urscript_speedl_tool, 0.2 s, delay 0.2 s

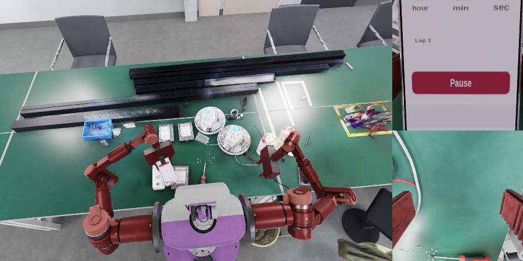R 356 1192 421, -21 98 -2, 1 -2 -100, 70. L -207 1199 452, 15 94 -31, -90 0 -44, 81. Camera 1300, -1 87 50, 100 1 0

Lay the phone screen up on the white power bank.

speedl(in_tool([0.256, -0.042, -0.041, 0.07, 0.06, 0.23]), a=5) # right
rq_move(65) # right
speedl(in_tool([-0.001, 0.065, 0.007, -0.20, 0.00, 0.50]), a=5) # left
rq_move(145) # left
